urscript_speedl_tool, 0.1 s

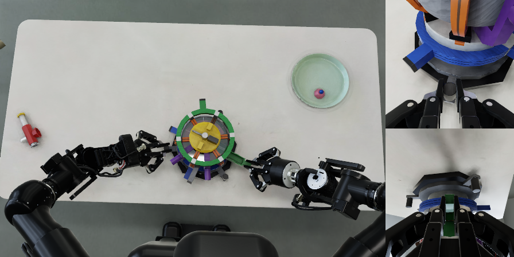R 169 1262 161, -58 77 26, -43 -2 -90, 14. L -83 1312 220, 77 59 25, 31 0 -95, 18. Camera 1358, 0 98 21, 100 0 0

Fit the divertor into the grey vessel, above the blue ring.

speedl(in_tool([-0.014, -0.003, 0.010, 0.00, 0.00, 0.00]), a=5) # right
rq_move(255) # right
speedl(in_tool([0.000, 0.000, 0.000, 0.00, 0.00, 0.00]), a=5) # left
rq_move(203) # left
